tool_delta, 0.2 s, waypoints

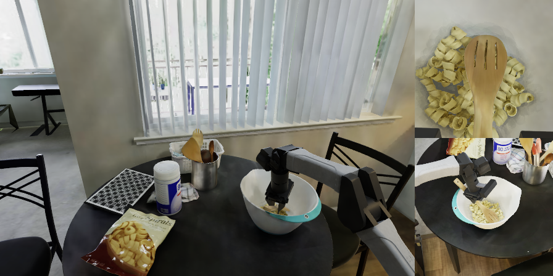R 248 606 708, 19 93 31, 84 1 -55, 17. Camera 723, 0 41 91, 100 0 0

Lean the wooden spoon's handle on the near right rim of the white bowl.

R510499478502504502483
